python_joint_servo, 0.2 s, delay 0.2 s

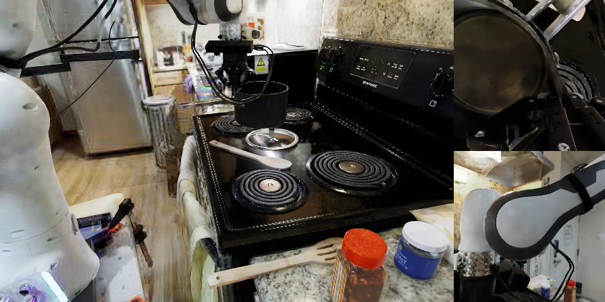R joints 26 22 5 -100 0 122 -16, 558 334 153, -2 1 -100, -74 67 2, 5. Camera 155 -475 394, 36 82 -45, 90 -43 -6
arm.servo_j([0.462, 0.385, 0.079, -1.748, -0.004, 2.130, -0.278])
arm.gripper.move(0.005)

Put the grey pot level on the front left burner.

arm.servo_j([0.537, 0.465, 0.092, -1.584, -0.046, 2.052, -0.165])
arm.gripper.move(0.000)
